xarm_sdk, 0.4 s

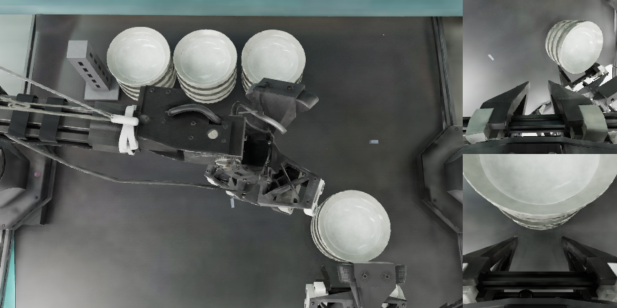R -171 -195 36, 61 0 -79, 0 -100 0, 63. L -63 -63 197, -11 -33 -94, -34 -88 35, 26. Camera -162 -4 799, 26 1 -96, 1 -100 -1
right.set_servo_cartesian([-170.5, -194.6, 35.5, -179.8, -37.5, -0.4])
right.set_gripper_position(832)
left.set_servo_cartesian([-62.6, -63.2, 196.5, 159.8, -1.0, -20.7])
left.set_gripper_position(341)

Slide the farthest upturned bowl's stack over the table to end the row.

right.set_servo_cartesian([-168.9, -196.0, 37.5, -179.9, -37.8, 0.0])
right.set_gripper_position(850)
left.set_servo_cartesian([-45.2, 51.9, 249.1, 160.8, -2.7, -20.8])
left.set_gripper_position(850)
